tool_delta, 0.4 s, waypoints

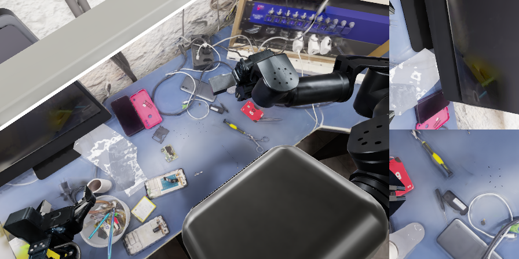R 166 735 329, 0 100 -1, -31 1 95, 7. L -347 631 -1, -25 57 78, 95 -2 32, 107. Camera 853, 0 96 27, 100 0 0

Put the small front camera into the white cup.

R337531493499499487493
